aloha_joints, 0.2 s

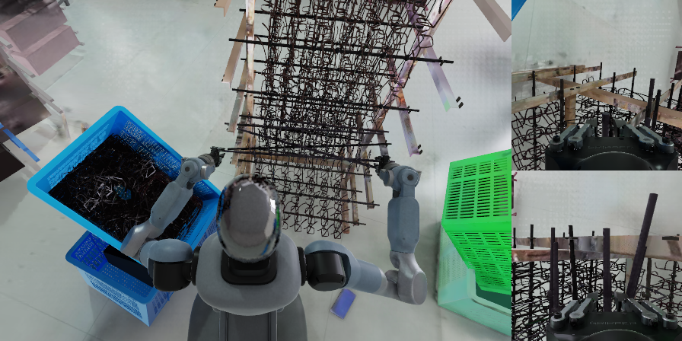R joints -64 32 61 101 148 -1 67, 526 -577 710, 76 -12 -64, -64 4 -76, 22. L joints 28 -55 -6 -117 -133 -27 -68, 589 124 689, 77 -29 -58, 59 -4 81, 22. Camera -199 -2 1676, 57 -2 -82, 0 -100 2
[0.488, -0.958, -0.097, -2.046, -2.329, -0.479, -1.180, 0.22, -1.110, 0.552, 1.066, 1.770, 2.584, -0.013, 1.173, 0.22]

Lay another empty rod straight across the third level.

[0.487, -0.960, -0.097, -2.043, -2.327, -0.477, -1.179, 0.19, -1.105, 0.554, 1.064, 1.768, 2.583, -0.015, 1.171, 0.19]
